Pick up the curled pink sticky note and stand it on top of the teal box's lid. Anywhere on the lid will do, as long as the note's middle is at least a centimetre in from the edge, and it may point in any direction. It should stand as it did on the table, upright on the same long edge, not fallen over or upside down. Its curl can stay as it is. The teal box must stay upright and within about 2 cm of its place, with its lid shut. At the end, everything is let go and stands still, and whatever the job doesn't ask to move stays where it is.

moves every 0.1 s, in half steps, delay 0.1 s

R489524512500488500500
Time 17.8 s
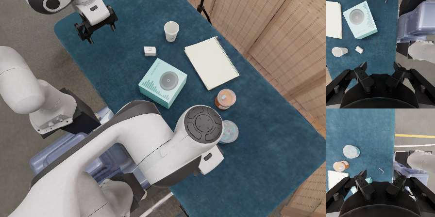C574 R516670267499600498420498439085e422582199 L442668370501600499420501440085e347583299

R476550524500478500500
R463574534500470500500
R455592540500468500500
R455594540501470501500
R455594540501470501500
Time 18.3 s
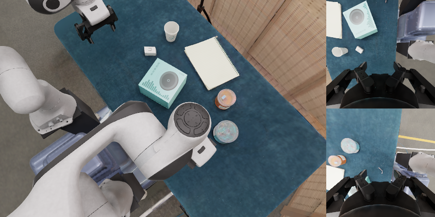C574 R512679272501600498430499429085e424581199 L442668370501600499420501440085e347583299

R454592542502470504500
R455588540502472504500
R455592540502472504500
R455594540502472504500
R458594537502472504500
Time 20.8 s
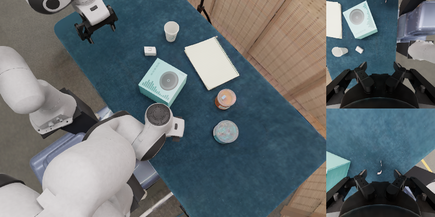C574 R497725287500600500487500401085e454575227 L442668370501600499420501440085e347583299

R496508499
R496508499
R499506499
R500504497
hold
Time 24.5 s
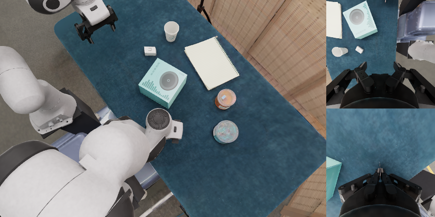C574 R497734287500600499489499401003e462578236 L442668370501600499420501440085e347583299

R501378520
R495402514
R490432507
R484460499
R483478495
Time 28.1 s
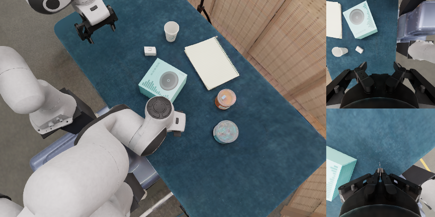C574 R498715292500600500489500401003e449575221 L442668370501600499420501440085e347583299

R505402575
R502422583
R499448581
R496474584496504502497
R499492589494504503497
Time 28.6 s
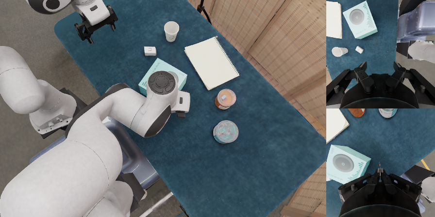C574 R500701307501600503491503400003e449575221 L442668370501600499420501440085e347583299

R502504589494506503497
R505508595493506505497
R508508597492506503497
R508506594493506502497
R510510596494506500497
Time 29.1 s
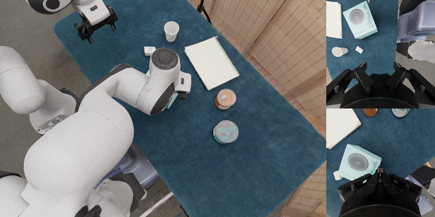C574 R501701324499600503490503400003e456576233 L442668370501600499420501440085e347583299

R513516596493504499497
R512518590493504499497
R510514563491504498497
R509522549493504499497
R507526537493504499497
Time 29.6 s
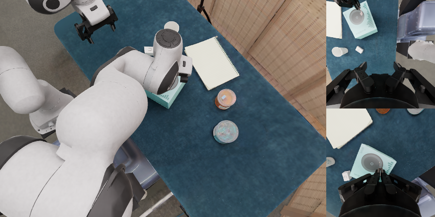C574 R503704339499600502490502401003e463580244 L442668370501600499420501440085e347583299

R507528531494504497497
R505522527494504497497
R504522520496504496497
R502518515497504494497
R503516511497504494497
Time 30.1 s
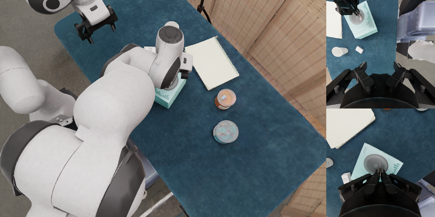C574 R503710343498600500490500400003e466583250 L442668370501600499420501440085e347583299

R502512510498504496497
R503512508
R503512508500504494497
R505510507500504494497
R505510507500504494497
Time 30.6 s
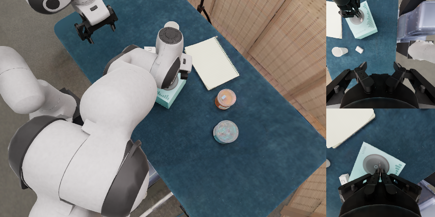C574 R503713343498600499490499401003e467584252 L442668370501600499420501440085e347583299

R505504507
R505502507
R505502507
R505502507
R505502507
R503502506
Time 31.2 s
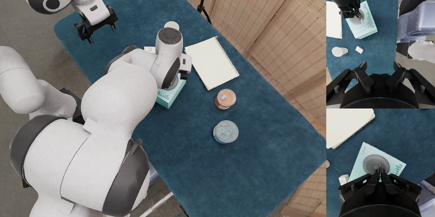C574 R503713343499600499489499401003e468584253 L442668370501600499420501440085e347583299

R502504504
R500504503
R501502501
hold
R501502501501500501525
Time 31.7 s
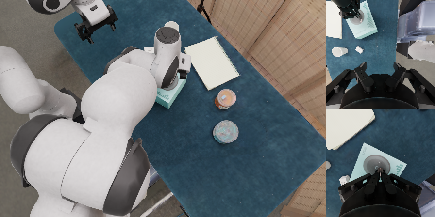C574 R503713344500600499488499401003e468584253 L442668370501600499420501440085e347583299

R500502500501500501525
R500502500501500501523
R500498497500500500514
R500492497500498500505
R500488497
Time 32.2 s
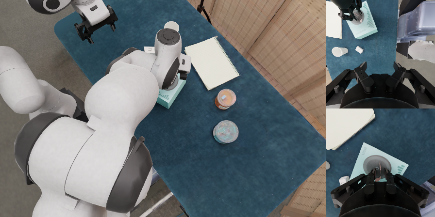C574 R504715344500600500488500401028e469585254 L442668370501600499420501440085e347583299

R500488497
R500490494
R498492493
R497492492
R497494492
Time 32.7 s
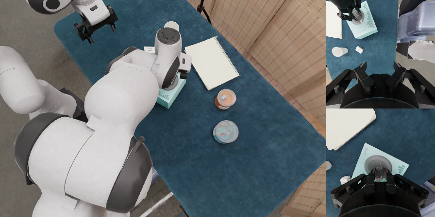C574 R504714345500600500488500401027e468585254 L442668370501600499420501440085e347583299

R497496492
R497486489499500501540
R495476490499500501540
R500448489499500501540
R501424487499500501540
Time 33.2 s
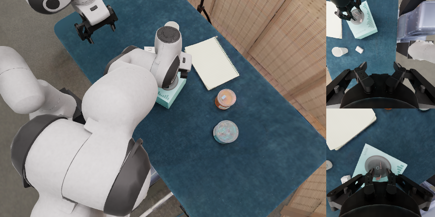C574 R504711344501600500489500401049e467583251 L442668370501600499420501440085e347583299

R514408473500500503536
R527400459500502503527
R523426466502502504518
R512458478503502503510
R498488490
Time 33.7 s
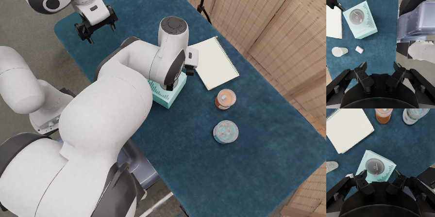C574 R509695339502600499489500401085e463580244 L442668370501600499420501440085e347583299

R490506496
R489512498
R490510502
R493506505
R497504506
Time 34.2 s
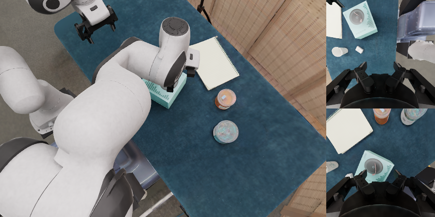C574 R508696337500600499489499401085e462579242 L442668370501600499420501440085e347583299

R499502507
R500502506
R500502506
R503502506
R504502504
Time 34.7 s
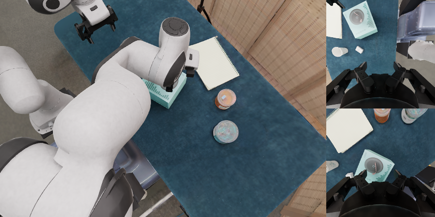C574 R507696338500600500489500401085e462579242 L442668370501600499420501440085e347583299

R504502501
R504502501
R501502501
hold
hold
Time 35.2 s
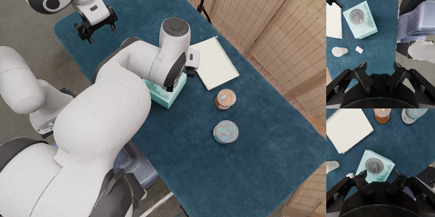C574 R508696338500600500489500401085e462579242 L442668370501600499420501440085e347583299

hold
hold
hold
hold
hold
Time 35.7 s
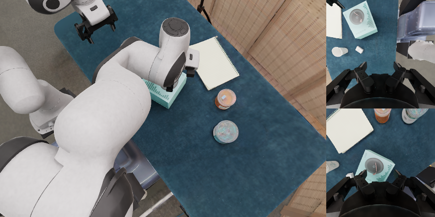C574 R508696338500600500489500401085e462579242 L442668370501600499420501440085e347583299

hold
hold
hold
hold
hold
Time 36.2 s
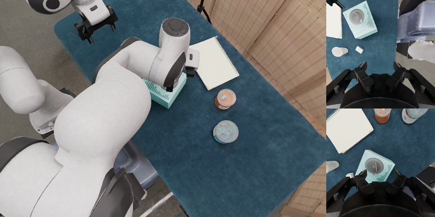C574 R508696338500600500489500401085e462579242 L442668370501600499420501440085e347583299

done
